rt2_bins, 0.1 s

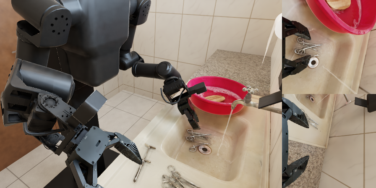R 372 -335 306, 77 22 -60, 25 -97 -2, 95. L 377 231 80, 52 22 -83, 37 -93 -2, 57. Camera 496 -549 675, -44 75 -49, 86 50 0

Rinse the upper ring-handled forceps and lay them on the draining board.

0 128 128 128 128 128 128 0 129 129 128 127 127 131 100
